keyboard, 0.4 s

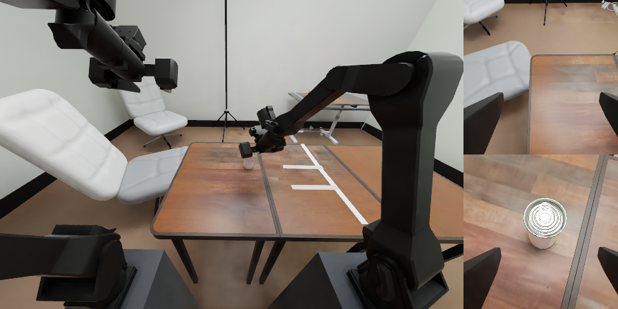R 115 366 530, -19 79 58, 95 -1 32, 86. L -218 82 422, 2 63 78, 100 0 -2, 86. Camera 491, 1 58 81, 100 -1 0

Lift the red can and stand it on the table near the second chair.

R> a3 f7 w3
